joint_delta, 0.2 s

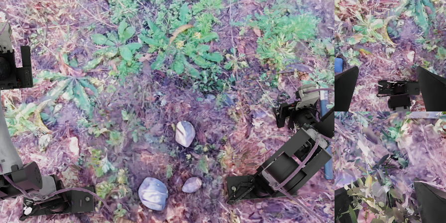R joints -53 78 19 7 -57 -43, 247 -422 207, 87 24 -43, 23 -97 -6, 74. L joints 12 85 107 -86 4 10, 271 360 489, 44 2 -90, 2 -100 -1, 87. Camera -184 -3 1472, 33 -3 -94, -8 -100 0

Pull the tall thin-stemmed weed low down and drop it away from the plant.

R497492501505520500501
